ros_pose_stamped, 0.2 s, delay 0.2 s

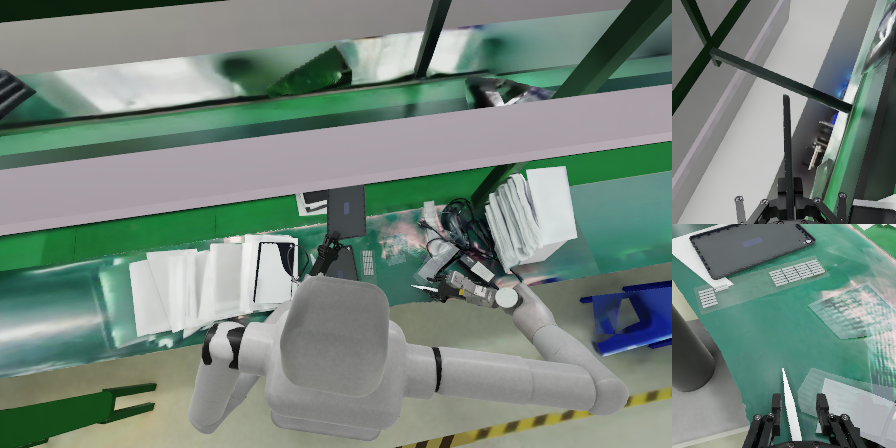R 264 -297 43, 23 74 -63, 96 -26 5, 33. L 332 31 249, 91 -36 22, 5 -42 -90, 6. Camera -4 13 1210, 36 2 -93, 10 -99 2
right_pose: {position: {x: 0.2644, y: -0.2974, z: 0.0432}, orientation: {x: -0.709, y: -0.558, z: -0.357, w: 0.243}}
right_gripper: {position: 0.0329}
left_pose: {position: {x: 0.3320, y: 0.0306, z: 0.2493}, orientation: {x: -0.442, y: 0.442, z: -0.718, w: 0.306}}
left_gripper: {position: 0.0063}

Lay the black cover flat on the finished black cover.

right_pose: {position: {x: 0.2960, y: -0.2524, z: 0.1175}, orientation: {x: -0.607, y: -0.657, z: -0.420, w: 0.154}}
right_gripper: {position: 0.0355}
left_pose: {position: {x: 0.3322, y: 0.0306, z: 0.2491}, orientation: {x: -0.443, y: 0.441, z: -0.718, w: 0.305}}
left_gripper: {position: 0.0000}
